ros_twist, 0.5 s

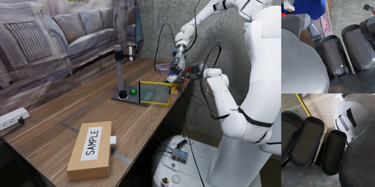R 379 -105 118, 45 19 -87, 37 -93 0, 69, tips -52 -122 237, -51 -209 237, -13 -141 136, 7 -140 130, 21 -146 122. L 294 -141 146, 93 -8 -36, 6 -93 37, 0, tips -51 165 212, -53 171 212, -25 149 130, -6 151 126, 10 156 118. Camera 98 807 546, 44 -74 -51, -86 -51 0

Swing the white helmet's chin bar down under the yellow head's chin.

right_twist: {linear: {x: 0.000, y: 0.000, z: 0.000}, angular: {x: 0.00, y: 0.00, z: 0.00}}
right_gripper: {position: 0.063}
right_thumb: {thumb_x: 0.000, thumb_y: 0.000, thumb_z: 0.000}
right_index: {index_x: 0.000, index_y: 0.000, index_z: 0.000}
right_middle: {middle_x: 0.000, middle_y: 0.000, middle_z: 0.000}
right_ring: {ring_x: 0.000, ring_y: 0.000, ring_z: 0.000}
right_little: {little_x: 0.000, little_y: 0.000, little_z: 0.000}
left_twist: {linear: {x: 0.001, y: 0.002, z: -0.120}, angular: {x: 0.00, y: 0.00, z: 0.00}}
left_gripper: {position: 0.000}
left_thumb: {thumb_x: 0.000, thumb_y: 0.000, thumb_z: 0.000}
left_index: {index_x: 0.000, index_y: 0.000, index_z: 0.000}
left_middle: {middle_x: 0.000, middle_y: 0.000, middle_z: 0.000}
left_ring: {ring_x: 0.000, ring_y: 0.000, ring_z: 0.000}
left_little: {little_x: 0.000, little_y: 0.000, little_z: 0.000}
